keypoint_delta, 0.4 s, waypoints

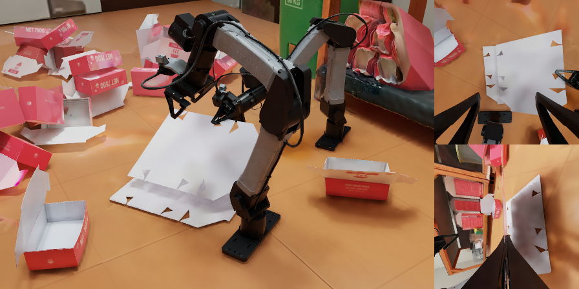R -8 591 1232, -81 34 -48, 19 92 34, 1. L -86 446 1022, -32 91 27, 50 -8 86, 90. Camera 736, 0 48 88, 100 1 0

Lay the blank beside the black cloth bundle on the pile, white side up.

R494503491501501500499493497 L500500500502500504498500496
